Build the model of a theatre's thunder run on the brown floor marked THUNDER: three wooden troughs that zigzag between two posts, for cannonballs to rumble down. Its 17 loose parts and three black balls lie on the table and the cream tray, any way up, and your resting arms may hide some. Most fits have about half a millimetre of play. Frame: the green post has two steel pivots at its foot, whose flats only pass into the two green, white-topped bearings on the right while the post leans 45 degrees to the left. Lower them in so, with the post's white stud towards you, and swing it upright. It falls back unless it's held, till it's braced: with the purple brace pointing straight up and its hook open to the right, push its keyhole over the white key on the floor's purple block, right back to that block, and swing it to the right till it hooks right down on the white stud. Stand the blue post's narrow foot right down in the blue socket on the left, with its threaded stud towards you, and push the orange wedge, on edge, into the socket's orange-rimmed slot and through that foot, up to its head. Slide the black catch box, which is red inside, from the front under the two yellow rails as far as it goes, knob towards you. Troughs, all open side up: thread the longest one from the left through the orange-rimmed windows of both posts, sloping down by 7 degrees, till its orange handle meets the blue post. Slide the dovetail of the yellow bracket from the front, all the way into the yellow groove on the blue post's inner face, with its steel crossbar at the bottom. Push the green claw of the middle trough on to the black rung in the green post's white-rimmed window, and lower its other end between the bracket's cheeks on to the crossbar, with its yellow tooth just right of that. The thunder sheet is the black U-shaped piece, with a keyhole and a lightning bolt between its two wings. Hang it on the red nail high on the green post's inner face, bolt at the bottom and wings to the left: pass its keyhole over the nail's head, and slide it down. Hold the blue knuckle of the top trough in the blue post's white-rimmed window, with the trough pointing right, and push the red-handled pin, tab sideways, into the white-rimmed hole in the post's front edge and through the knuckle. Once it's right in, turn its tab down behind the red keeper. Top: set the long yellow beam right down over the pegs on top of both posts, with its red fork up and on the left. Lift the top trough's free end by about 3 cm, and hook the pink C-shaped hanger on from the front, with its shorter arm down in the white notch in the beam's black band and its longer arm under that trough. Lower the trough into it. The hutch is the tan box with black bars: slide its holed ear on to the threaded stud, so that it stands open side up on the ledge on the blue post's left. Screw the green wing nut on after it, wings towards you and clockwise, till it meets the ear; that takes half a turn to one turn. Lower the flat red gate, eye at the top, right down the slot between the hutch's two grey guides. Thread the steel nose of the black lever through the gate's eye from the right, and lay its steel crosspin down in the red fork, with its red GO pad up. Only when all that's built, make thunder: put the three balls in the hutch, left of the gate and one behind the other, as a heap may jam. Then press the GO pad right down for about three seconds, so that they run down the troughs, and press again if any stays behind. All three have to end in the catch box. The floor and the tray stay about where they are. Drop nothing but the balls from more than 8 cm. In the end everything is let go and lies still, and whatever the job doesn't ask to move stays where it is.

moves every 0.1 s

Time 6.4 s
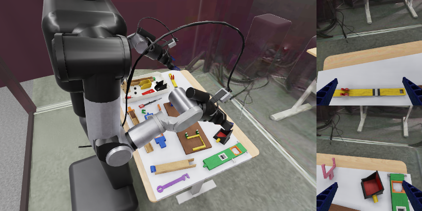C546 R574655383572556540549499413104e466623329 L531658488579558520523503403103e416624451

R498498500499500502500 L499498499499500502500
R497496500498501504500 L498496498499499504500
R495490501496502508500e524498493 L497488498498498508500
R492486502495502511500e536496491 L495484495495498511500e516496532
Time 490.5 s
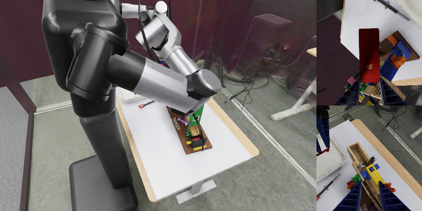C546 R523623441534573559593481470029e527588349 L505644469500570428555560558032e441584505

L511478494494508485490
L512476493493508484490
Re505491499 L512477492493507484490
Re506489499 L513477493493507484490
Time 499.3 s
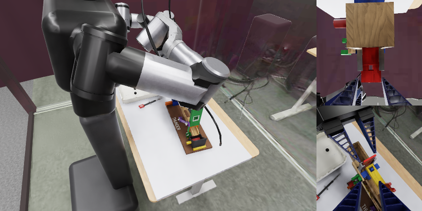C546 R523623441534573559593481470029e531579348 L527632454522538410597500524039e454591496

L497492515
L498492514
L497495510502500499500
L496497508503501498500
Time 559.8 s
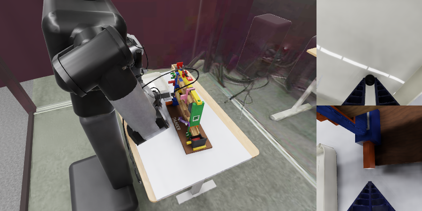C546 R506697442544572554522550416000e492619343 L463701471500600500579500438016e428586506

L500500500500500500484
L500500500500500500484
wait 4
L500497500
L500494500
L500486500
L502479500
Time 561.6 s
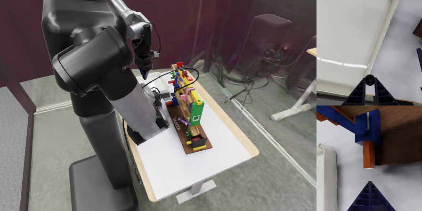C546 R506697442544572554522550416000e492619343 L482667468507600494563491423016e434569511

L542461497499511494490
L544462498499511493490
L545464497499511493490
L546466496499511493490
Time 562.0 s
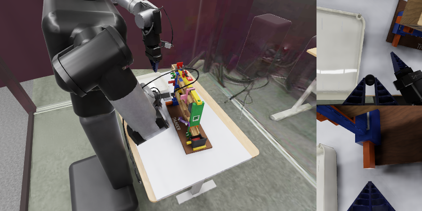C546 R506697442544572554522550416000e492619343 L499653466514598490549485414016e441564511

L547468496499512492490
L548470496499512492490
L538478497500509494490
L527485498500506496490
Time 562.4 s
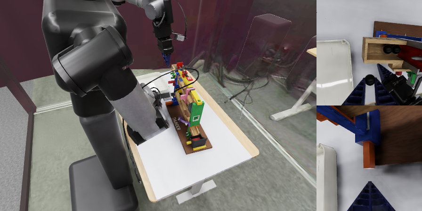C546 R506697442544572554522550416000e492619343 L515643465522597487533480408016e448562509

L517491498500504498490
L515492498500503498490
L512493498500503498490
L510494499500502498490
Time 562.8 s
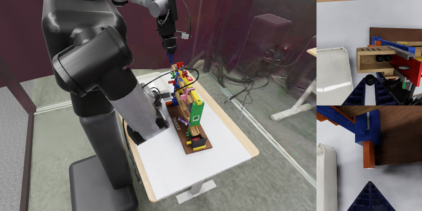C546 R506697442544572554522550416000e492619343 L520641464523596486529479406016e451562508

L506496499
L505496498499501499490
L507496498499502499490
L509495498500502498490
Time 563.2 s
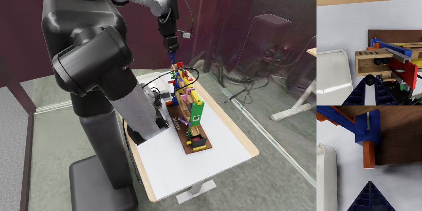C546 R506697442544572554522550416000e492619343 L522640464524596485526479406016e452562508

L508495498
L507496499500502499490
L504497499
L502498499
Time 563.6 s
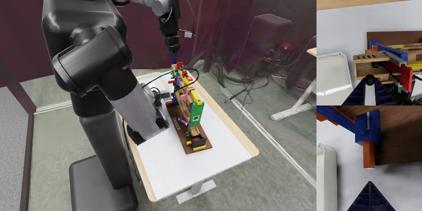C546 R506697442544572554522550416000e492619343 L523639464525596485525478405016e453562507

L501498499
L501498499
L501498499
L501498499
L501498499
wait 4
L501502500
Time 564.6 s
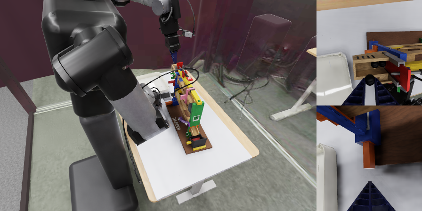C546 R506697442544572554522550416000e492619343 L524639464525596484524478405016e453562507

L501503499
L501505500
L501507500
L500507500
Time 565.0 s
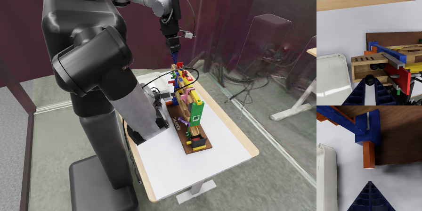C546 R506697442544572554522550416000e492619343 L524640463525596484524478405016e454563507

L500507500
L501508500
L501508500
L501508501
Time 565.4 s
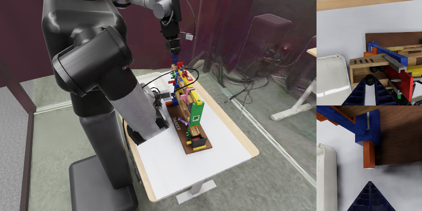C546 R506697442544572554522550416000e492619343 L525642463525596484524478405016e454564506

L501509501
L500508500
L500508500
L501508500
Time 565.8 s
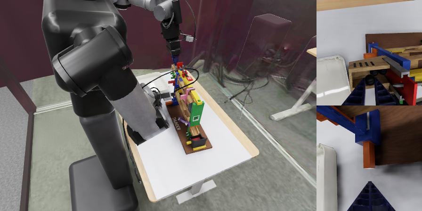C546 R506697442544572554522550416000e492619343 L526644463525595484524478405016e455566506

L500507500
L499506501
L500505501
L499504501
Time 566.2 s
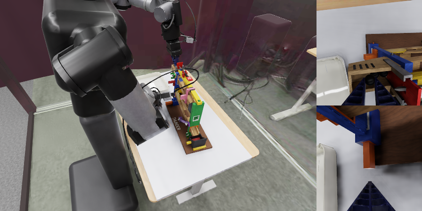C546 R506697442544572554522550416000e492619343 L526646462525596484524478405016e455566505

L499503501
L499503501
L499502501
L499502501
L499502501
L499502501
L499502501
L499502501
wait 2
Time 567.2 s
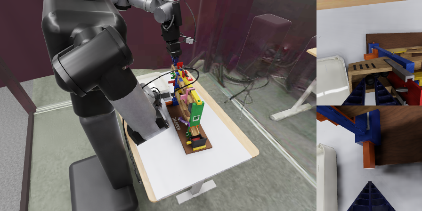C546 R506697442544572554522550416000e492619343 L526646462525596484524478405016e455567505

L500500501500499500514
L500500501500499500507
L500500500500500500505
hold
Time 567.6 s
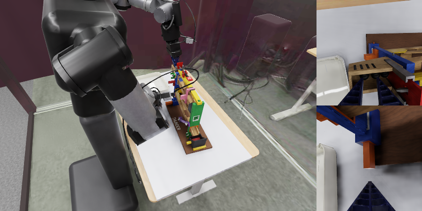C546 R506697442544572554522550416000e492619343 L526646462525596484525478406023e455567505

hold
hold
hold
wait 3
R500497495499501501500 L499497501
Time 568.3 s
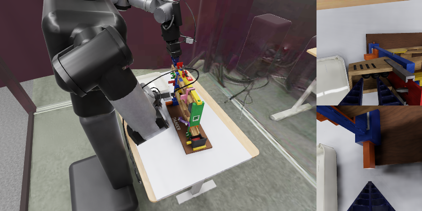C546 R506697441544572554521550416000e492619343 L526646463525596484525478406023e455566505

R500495490499501502500 L499494501
R500490480498503503500 L498487502
R499488473497504504500 L498483501
R498489479498503504500 L499485502
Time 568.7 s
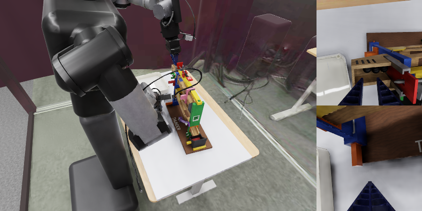C546 R506693433543576550516548414000e494618337 L525642463525596484525478406023e454564506

R499491484498502503500 L499487499
R499492485498502503500 L500487498500499500500
R500493486499502502500 L501487498
R500494489499502502500 L501489499
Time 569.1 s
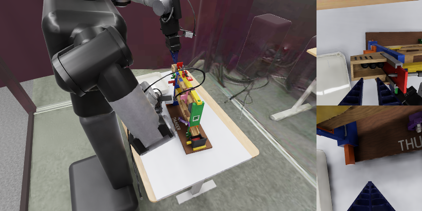C546 R506690427541578547512546412000e496617332 L524638463524596484526478406023e454562507

R499496491 L501491499
R499496493499501501500 L500492499500499500500
R499498493 L500493499
R500497494500502501500 L501493499
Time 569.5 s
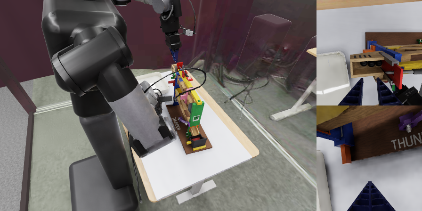C546 R506689424541579545510545411000e496616330 L524636463524596485527478406023e454561507

R500498493499502501500 L501493499
R500497494 L501493499501500501500
R500498496 L500495499
L501497498
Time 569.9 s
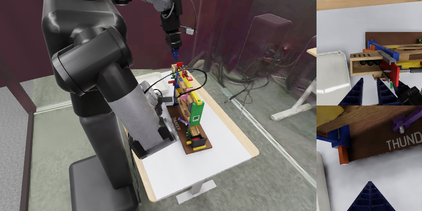C546 R506688422541580544508545411000e496616328 L524634463524596486527479406023e455560506

L500499499
hold
hold
R501495486498503503530 L503490492500497502476
R502490471495506506530 L505480485501495504476
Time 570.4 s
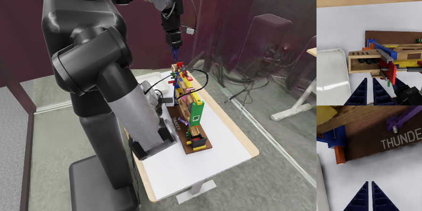C546 R506687417540582540504542410016e497615326 L524632461521597487530480407006e458560505

R503488469495506505522 L507476482501496503489
R504487471496507505505 L508480478501494504500
R506488469495508506500 L509484472502492506500
R507488472495508506500 L508487472502493506500
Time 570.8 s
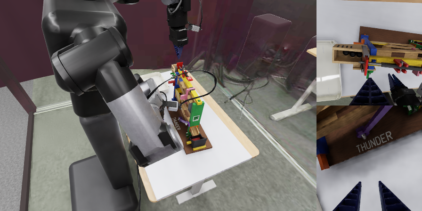C546 R507683404536588530491535407029e499612320 L527624450515598490541485410000e469557498

R509487475495508505500e500496489 L508491472503493506500
R512485474494509505500e500496491 L509495469503492507500
R513486476494508505500 L509496469502493506500
R516483480494508505500 L510500472503493505500
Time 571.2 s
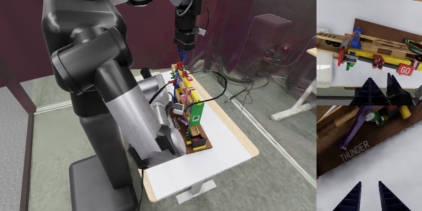C546 R511678393531594517478525406029e500610316 L530622438507600495551492415000e481556486

R519480482494508504500 L510504470503494504500
R520479485495508503500 L509505471502495504500e520492468
R512488492498505501500 L506502486501497502500e511490482
R511489495499504501500 L507503490502498501500
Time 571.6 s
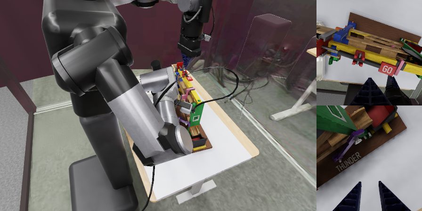C546 R517672388528596509469518407029e505607317 L533624429502600498556497417000e487554476

R510488494498504502500 L506505488501498501500
R513487495497504501500e518487504 L505505486501498501500
R510490496498503501500e519486503 L506504491
R510492496498502500500 L504503492501499501500
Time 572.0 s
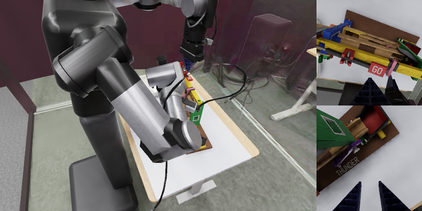C546 R520667385526597504464514408029e510603317 L535626423501600499558499419000e490554470

R506494497 L504503494e504494490
R504497499 L502501497e502492495
R504497499499501500500e514487501 L503501498
R504495499e518483502 L503502496
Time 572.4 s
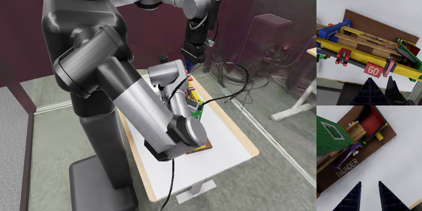C546 R522666384525597503462512408029e513600317 L535626422500600500559500419000e491553467

R507495498499501500500 L503503495500499500500
R504496498 L503503495
R504496499499502500500 L502502497
R503498500e510490503 L502501499
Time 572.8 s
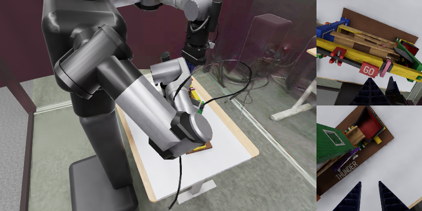C546 R523664383524597501461511409029e516597318 L536627420500600499559500420000e492554466

R501499502e509491502
hold
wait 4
L500501500
L500502500
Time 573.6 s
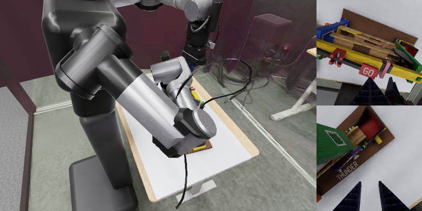C546 R523664384525597501461511409029e518595318 L537628420500600500560499420000e492554465

L500504500
L499507500
L499508500
L499509500
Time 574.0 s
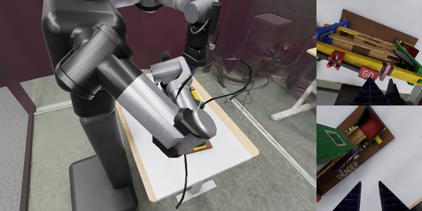C546 R523664384525597501461511409029e518595318 L537630420501600500559499420000e492555465

L499507500
L499507501
L499508500
L498508500
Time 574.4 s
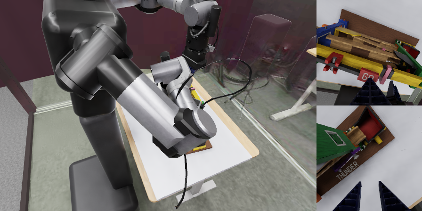C546 R523664384525597501460511409029e518595318 L537632420501600500559499420000e492556465

L498507501
L499508501
L499507500
L499507500
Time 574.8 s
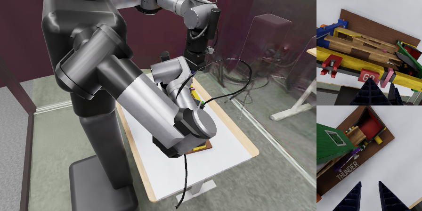C546 R523664384525597501460511409029e518595318 L537634420501600500559499420000e492557465

L499507500
L498508500
L499507500
L499506500
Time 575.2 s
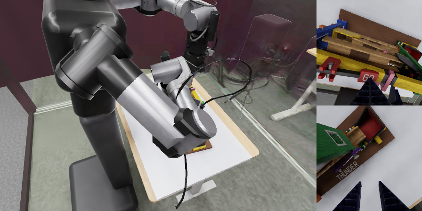C546 R523664384525597501460511409029e518595318 L537636420501600500559499420000e492558465

L500500500
hold
L499499500
hold
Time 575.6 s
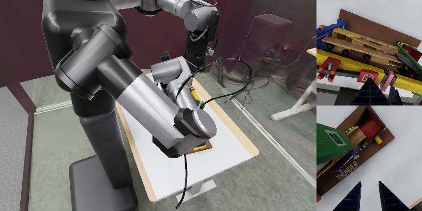C546 R523664384525597501460511409029e518595318 L537636420501600500559499420000e492558465

hold
hold
hold
hold
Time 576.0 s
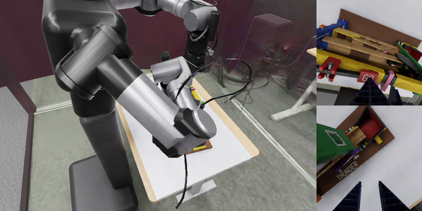C546 R523664384525597501460511409029e518595318 L537636420500600500559500420000e492558465

hold
hold
hold
hold
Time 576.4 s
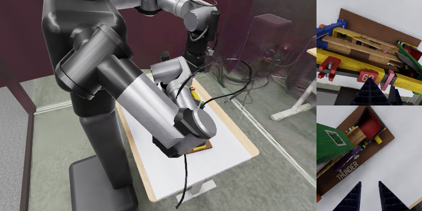C546 R523664384525597501460511409029e518595318 L537636420500600500559500420000e492558465

hold
hold
hold
hold
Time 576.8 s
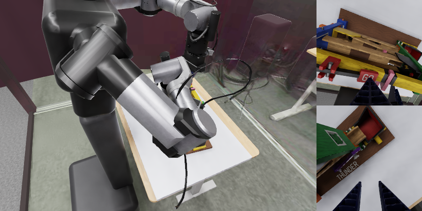C546 R523664384525597501460511409029e518595318 L537636420500600500559500420000e492558465

hold
hold
hold
hold
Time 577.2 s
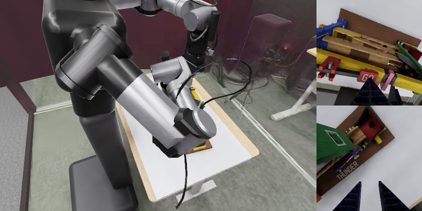C546 R523664384525597501460511409029e518595318 L537636420500600500559500420000e492558465

hold
hold
hold
hold
